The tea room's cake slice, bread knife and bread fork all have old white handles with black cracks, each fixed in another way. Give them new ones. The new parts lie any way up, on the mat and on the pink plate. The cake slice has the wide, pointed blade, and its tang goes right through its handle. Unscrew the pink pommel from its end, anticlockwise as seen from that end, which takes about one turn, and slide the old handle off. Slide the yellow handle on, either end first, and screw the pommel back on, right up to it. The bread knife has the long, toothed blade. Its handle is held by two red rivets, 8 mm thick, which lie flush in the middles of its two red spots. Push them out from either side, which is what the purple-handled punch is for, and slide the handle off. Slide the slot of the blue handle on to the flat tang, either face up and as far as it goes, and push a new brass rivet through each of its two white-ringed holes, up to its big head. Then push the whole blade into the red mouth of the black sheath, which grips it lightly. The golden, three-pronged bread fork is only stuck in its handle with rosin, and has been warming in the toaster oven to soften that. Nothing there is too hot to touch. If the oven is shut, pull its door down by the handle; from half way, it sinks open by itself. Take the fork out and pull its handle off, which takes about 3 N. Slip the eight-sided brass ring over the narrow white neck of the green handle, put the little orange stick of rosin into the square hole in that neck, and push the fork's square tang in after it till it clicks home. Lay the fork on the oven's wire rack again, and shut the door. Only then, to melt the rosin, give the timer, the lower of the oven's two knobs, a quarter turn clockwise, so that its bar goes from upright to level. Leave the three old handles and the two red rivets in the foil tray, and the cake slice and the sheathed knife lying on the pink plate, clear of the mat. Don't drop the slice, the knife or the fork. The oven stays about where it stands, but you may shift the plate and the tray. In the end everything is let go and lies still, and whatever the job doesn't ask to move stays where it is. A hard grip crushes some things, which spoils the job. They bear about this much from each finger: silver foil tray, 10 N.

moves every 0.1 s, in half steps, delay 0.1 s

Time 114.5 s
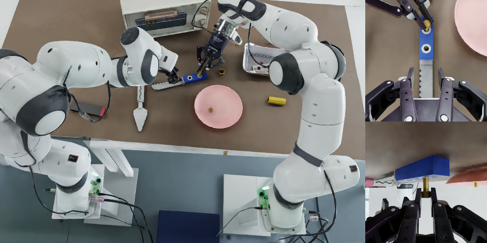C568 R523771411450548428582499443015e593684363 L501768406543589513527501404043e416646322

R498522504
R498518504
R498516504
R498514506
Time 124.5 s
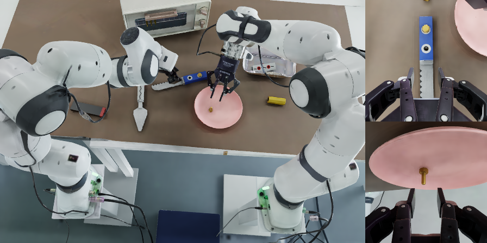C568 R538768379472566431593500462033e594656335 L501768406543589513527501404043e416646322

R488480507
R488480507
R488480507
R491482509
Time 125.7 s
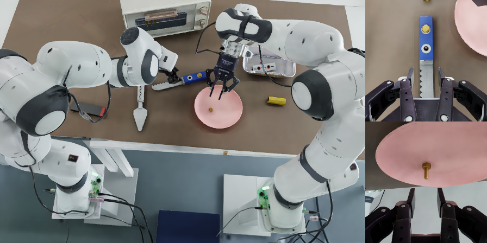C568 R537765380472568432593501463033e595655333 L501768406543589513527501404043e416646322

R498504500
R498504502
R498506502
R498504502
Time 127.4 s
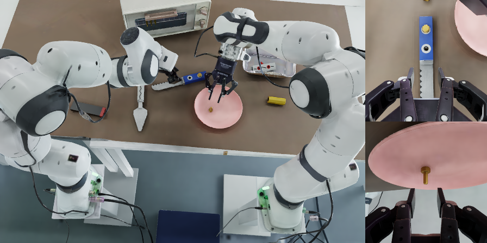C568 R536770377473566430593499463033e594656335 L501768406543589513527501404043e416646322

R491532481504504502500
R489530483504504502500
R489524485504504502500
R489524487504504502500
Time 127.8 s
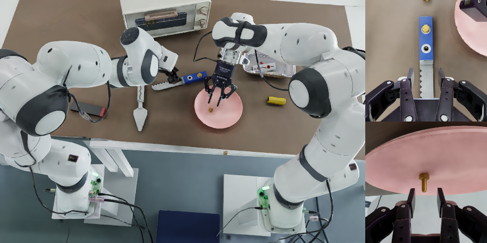C568 R536773375473567430593498463033e594656336 L501768406543589513527501404043e416646322

R487524485504504504500
R487526485504504504500
R487524487504504504500
R487522487502504504500
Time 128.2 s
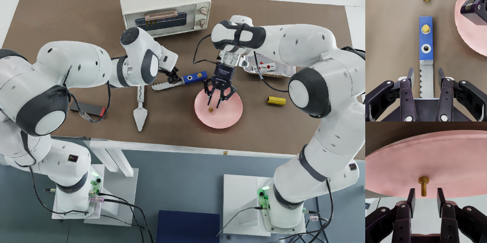C568 R536774374474567430593498463033e593657336 L501768406543589513527501404043e416646322

R487518489502504504500
R487516491504504504500
R487514493504504504500
R487512493504504504500
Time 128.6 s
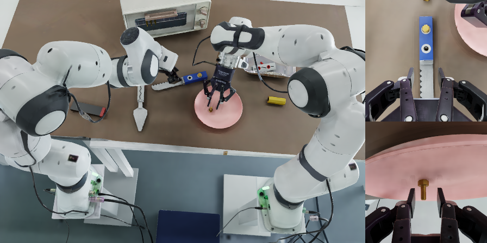C568 R536775374474567430593498463033e593657336 L501768406543589513527501404043e416646322

R489510493504504504500
R489510493504504504500
R491508493502504504500
R496504494
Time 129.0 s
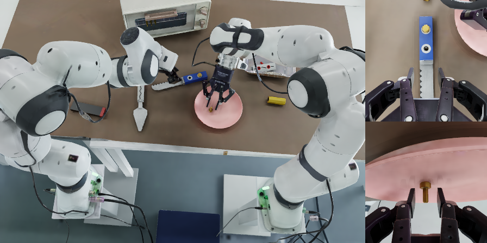C568 R534777373473567431592498462033e593657336 L501768406543589513527501404043e416646322

hold
R504496500
R504494502
R502494500
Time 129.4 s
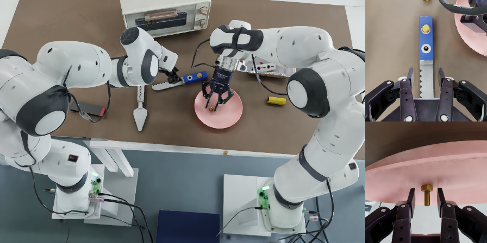C568 R534778373471567431592500461033e593657336 L501768406543589513527501404043e416646322

R502494498
R500494498
R502494498
R502496498
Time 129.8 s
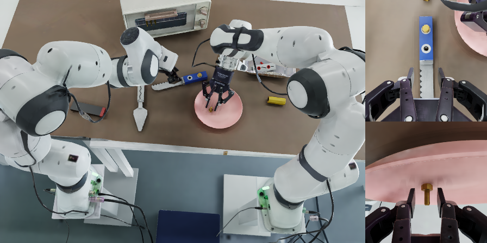C568 R534777373471567432592500461033e593657336 L501768406543589513527501404043e416646322

hold
hold
hold
hold
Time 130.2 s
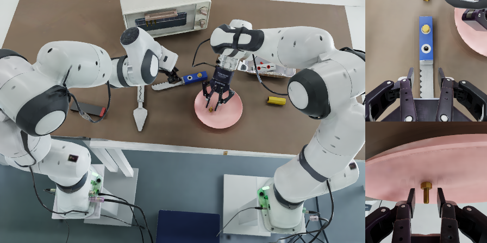C568 R534777373471567432592500461033e593656335 L501768406543589513527501404043e416646322

hold
R500500500500500500466
R500500500500500500466
R500500500500500500467
R500500500500500500484
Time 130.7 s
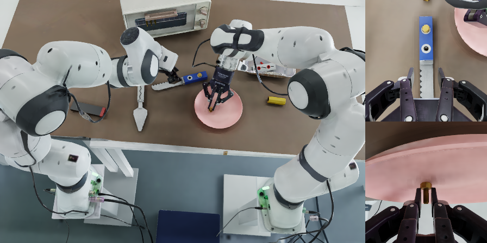C568 R534777373471567432592500461007e593656335 L501768406543589513527501404043e416646322

R500500500500500500493
R500500500500500500493
R500500500500500500493
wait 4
R500494500
R500488500
R500470500
R502452502502500498493
R510434503508502493493
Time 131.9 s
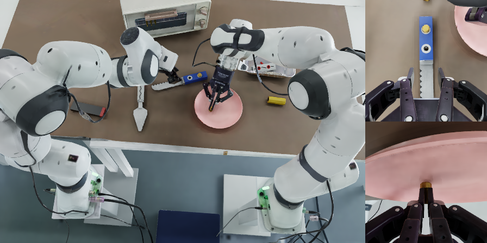C568 R534775373471568432592501462007e593655333 L501768406543589513527501404043e416646322

R517426507511504487493
R531428510519506479493
R547436509526506470493
R559450510531506464493
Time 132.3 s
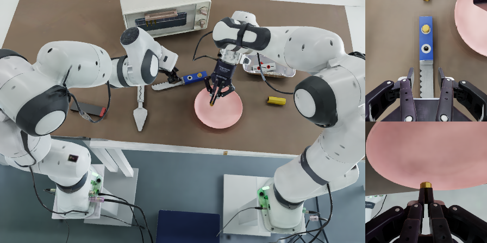C568 R536765376473574438591499459007e595651325 L501768406543589513527501404043e416646322

R565462513537508461493
R568478519541510461493
R570488521543512463493
R572496523543512463493
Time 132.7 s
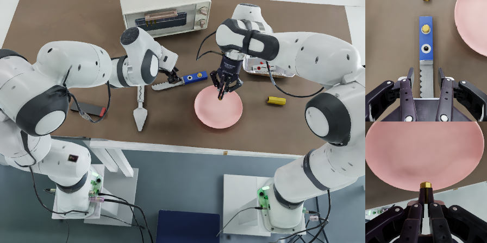C568 R544760378485587454589492455007e598647313 L501768406543589513527501404043e416646322

R574500525544512465493
R574502527546514465493
R574502527546514467493
R572500527548514466493
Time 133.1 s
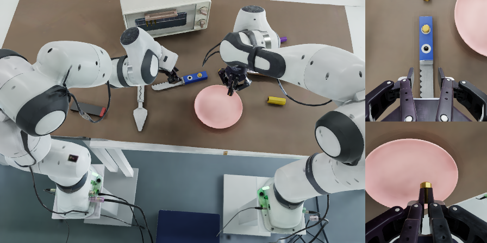C568 R554760382496596473584488447007e600644302 L501768406543589513527501404043e416646322

R572498527548514468493
R572498529548514468493
R572500529548514470493
R572508531550514472493
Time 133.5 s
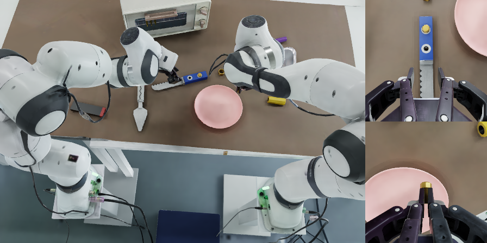C568 R563761386509599494579489440007e602644292 L501768406543589513527501404043e416646322

R570516531552514472493
R564526527550514474493
R558532524548512476493
R548538521541510481493
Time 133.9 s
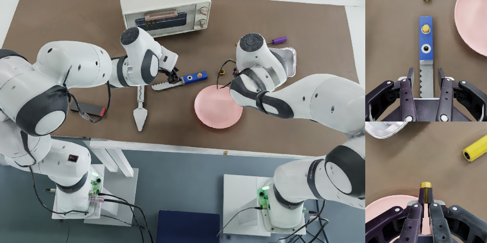C568 R572766390521596516574495433007e601644286 L501768406543589513527501404043e416646322

R537540519531508486493
R525528518521506490493
R515524519516502493493
R507522520512502495493
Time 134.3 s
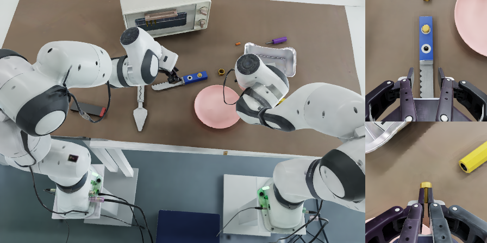C568 R577772390527593526571499430007e599644285 L501768406543589513527501404043e416646322

R501524520510500497493
R499526518506500498493
R495524518
R493524519
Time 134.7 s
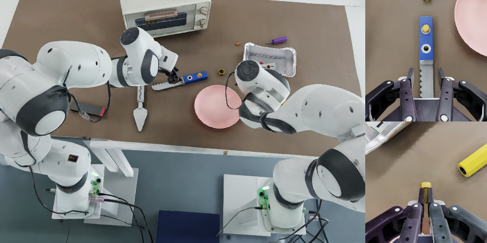C568 R578774390528592529571500430007e597645285 L501768406543589513527501404043e416646322

R491526521
R491528521
R489526521
R489522519
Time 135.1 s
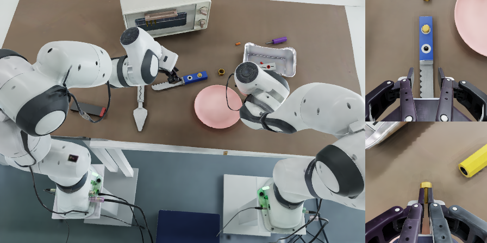C568 R578776390529591529571500430007e597644287 L501768406543589513527501404043e416646322

R489518519
R489514519
R489512521
R489510521
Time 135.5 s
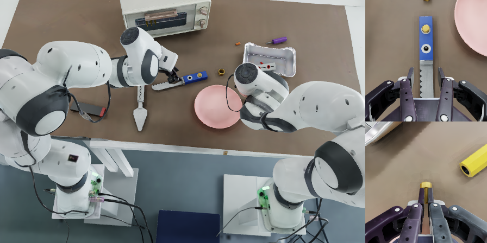C568 R578777390529591529571500430007e597644289 L501768406543589513527501404043e416646322

R489510521
R489510521504500502517
R489510521504500502517
R491508517502500502517
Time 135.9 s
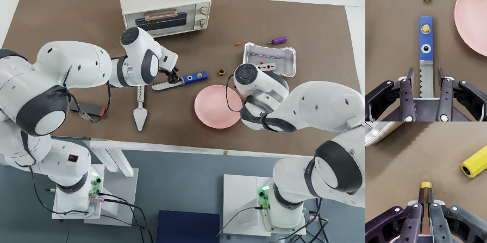C568 R578778391528591530571501430017e597644290 L501768406543589513527501404043e416646322

R493506513500500500506
R493502511
R495498508
R498498504
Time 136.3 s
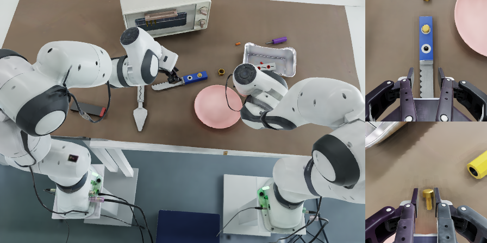C568 R577779392528591530572501430023e596644292 L501768406543589513527501404043e416646322

R502496500
R504496498
R506496496
R506496496
R506496496
R506496498
R504496498
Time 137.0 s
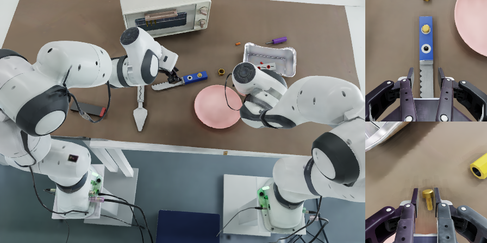C568 R577779392528591530571501430023e596644293 L501768406543589513527501404043e416646322

R502496498
R502496498
R502496498
R502496498
R500496498
R500496498
R500496498
R500496498
R500496498
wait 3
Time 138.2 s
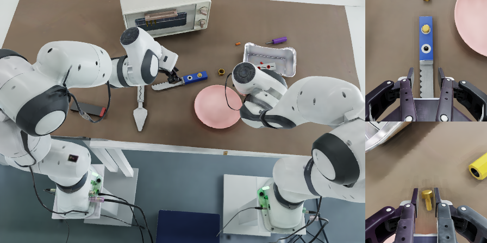C568 R577778393528591530571501430023e596644293 L501768406543589513527501404043e416646322

hold
hold
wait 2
R500494498
R498488498
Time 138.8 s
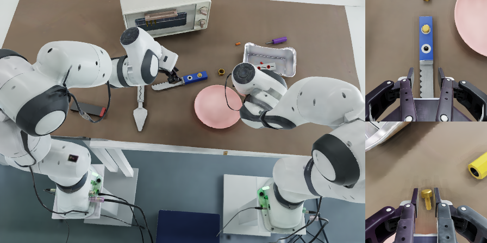C568 R577778392529591530572501430023e596644292 L501768406543589513527501404043e416646322

R496468494
R491450489498502502500
R491438489493500509500
R491432493489498513500
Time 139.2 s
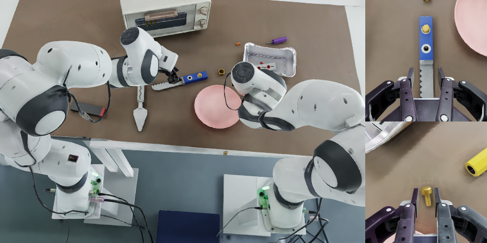C568 R576774391529591529571501429023e597644287 L501768406543589513527501404043e416646322

R500446500481498519500
R505462508474498526500
R507482516466498533500
R508496524461498537500
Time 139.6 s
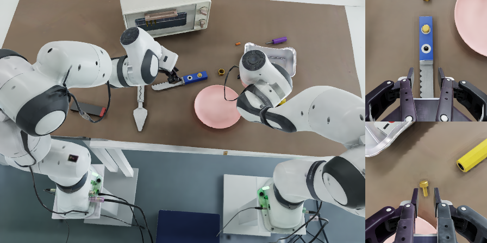C568 R577766390517597519570501429023e602645282 L501768406543589513527501404043e416646322

R508504527459498541500
R504512532457498541500
R503520538455498541500
R501524542455496541500
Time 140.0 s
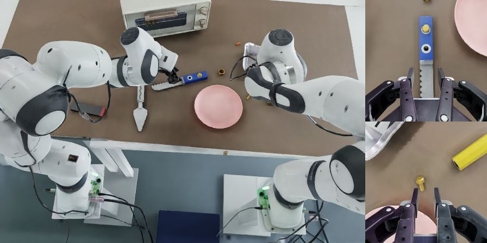C568 R580764390500600503570502429023e605644286 L501768406543589513527501404043e416646322

R501526546457496539500
R501526546461498537500
R501524544466498531500
R503522544468498528500
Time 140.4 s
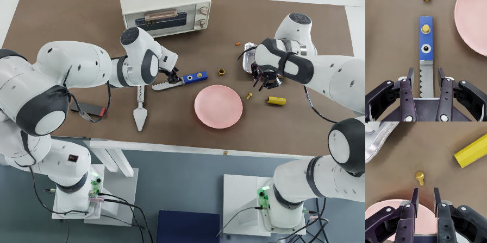C568 R581764392483597484571501429023e606644298 L501768406543589513527501404043e416646322

R507520542470498530500
R507520540476500524500
R511520539481500519500
R509522537487500517500
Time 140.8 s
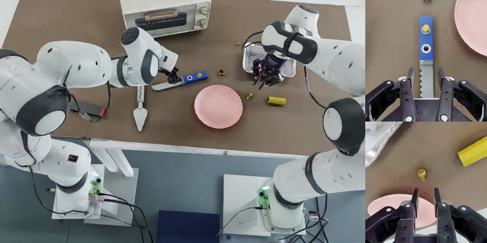C568 R581764393474593473571499429023e606645307 L501768406543589513527501404043e416646322

R504520532491500513500
R506518528493500511500
R506518526495500508500
R506518526497500508500
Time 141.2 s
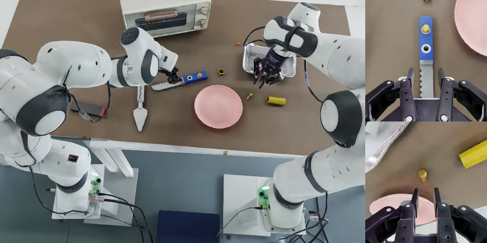C568 R581765394471591470571499430023e605645311 L501768406543589513527501404043e416646322

R506518526497500508500
R508520522496502506500
R505520516
R503516508
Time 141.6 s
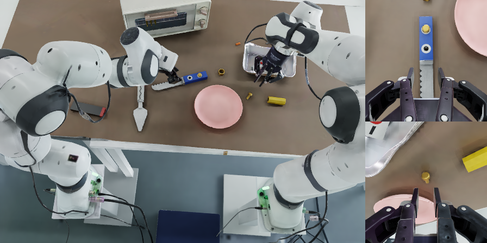C568 R582766397468590470571501429023e605646313 L501768406543589513527501404043e416646322

R498510502
R498502498
R498494496
R498492494
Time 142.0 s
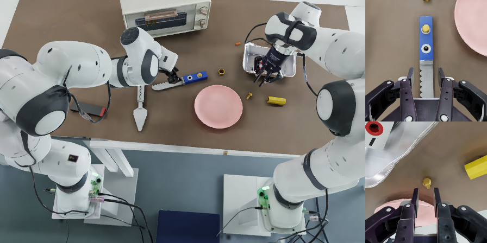C568 R582768398468589469571500429023e605647316 L501768406543589513527501404043e416646322

R498492494
R498494494
R498494494
R498494494
R498494494
R497496492
R497498492
R499500492
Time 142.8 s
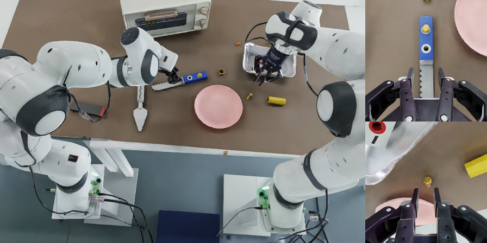C568 R582767398468590469571501429023e605647316 L501768406543589513527501404043e416646322

R500502494
R500504496
hold
hold
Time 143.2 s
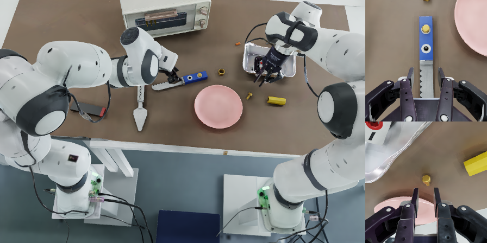C568 R582767397468589469571501429023e605646315 L501768406543589513527501404043e416646322

hold
hold
R500500504
R500500504
R500502504
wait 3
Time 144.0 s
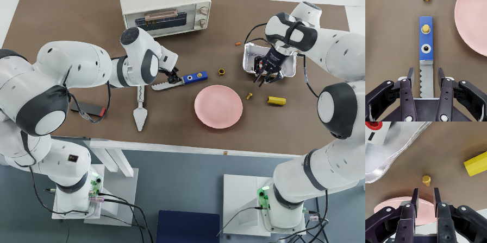C568 R582767397468590469570501429023e605646315 L501768406543589513527501404043e416646322

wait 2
R498500496500492500500
R491500493500486500500
R489500489500478500500
R489500485500474500500
R495500484500474500500
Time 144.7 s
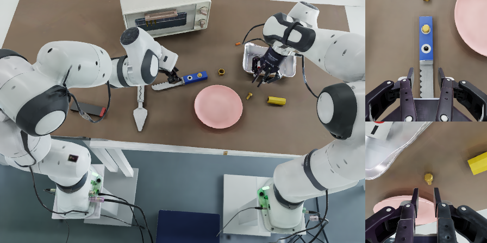C568 R579767397469590468574501432023e605646315 L501768406543589513527501404043e416646322

R503500488498480498500
R509500489498484498500
R511498491498488498500
R514498493496490498500
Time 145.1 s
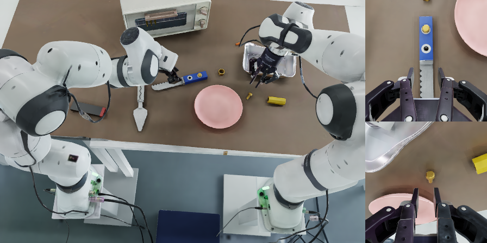C568 R578767396471590468577502436023e604646315 L501768406543589513527501404043e416646322

R512498493496490500500
R512498493496490500500
R510498497498492500500
R508498501
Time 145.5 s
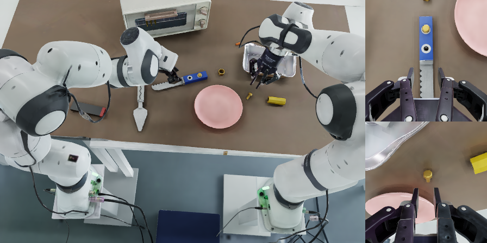C568 R579767395472590466579501439023e604646315 L501768406543589513527501404043e416646322

R506498504
R504498506
R504500506
R504500504
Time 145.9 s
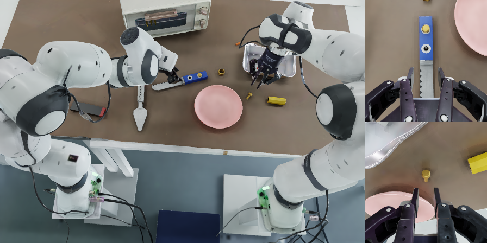C568 R579767395473590465580501440023e604646315 L501768406543589513527501404043e416646322

R502502504
R500504502
R500504502
R498504502
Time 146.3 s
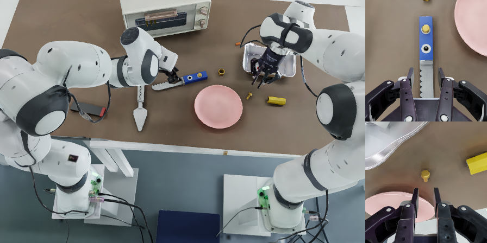C568 R580767395473590465580501439023e604647315 L501768406543589513527501404043e416646322

R498504502
R498504502
R498504502
hold
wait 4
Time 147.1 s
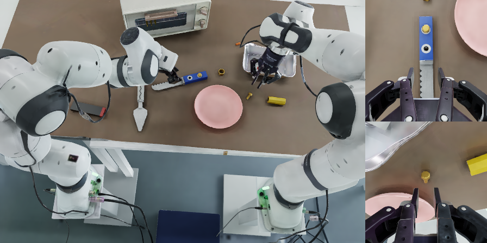C568 R580767395473590465580501439023e604647316 L501768406543589513527501404043e416646322

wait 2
R498504498
R498506496
R496518494
R493530490
R493542488
R491550487
R491542489
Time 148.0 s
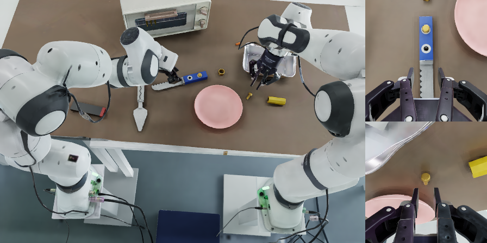C568 R579771394474589464580499440023e604647317 L501768406543589513527501404043e416646322

R491538489
R489532491
R489528491504504502500
R489522491504504502500
